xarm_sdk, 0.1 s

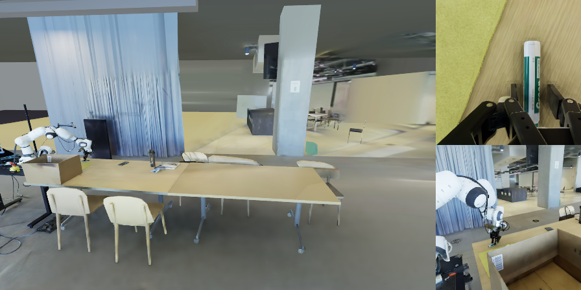R 463 417 18, -29 -11 -95, -38 93 1, 37. Camera 2949 -2300 1130, -14 95 -27, 99 14 0
arm.set_servo_cartesian([463.1, 417.3, 18.4, 179.5, -18.1, -157.6])
arm.set_gripper_position(359)

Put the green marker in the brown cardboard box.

arm.set_servo_cartesian([462.8, 416.8, 19.2, 179.8, -18.4, -157.8])
arm.set_gripper_position(4)
